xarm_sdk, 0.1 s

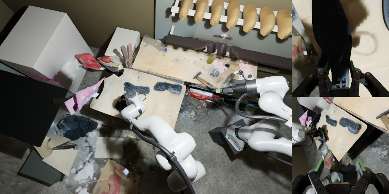R 401 -155 392, 36 60 -71, -1 -76 -65, 86. L 593 443 87, -11 12 -99, 51 -85 -16, 51. Camera 380 416 1349, 20 -10 -98, -43 -90 0
right.set_servo_cartesian([400.8, -154.9, 392.1, -137.9, -15.7, -14.8])
right.set_gripper_position(850)
left.set_servo_cartesian([593.0, 443.2, 87.4, -171.0, 1.8, 31.4])
left.set_gripper_position(509)

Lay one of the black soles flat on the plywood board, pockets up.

right.set_servo_cartesian([400.8, -154.7, 392.2, -137.9, -15.7, -14.7])
left.set_servo_cartesian([558.3, 382.9, 137.9, -172.6, 2.6, 32.8])
left.set_gripper_position(120)
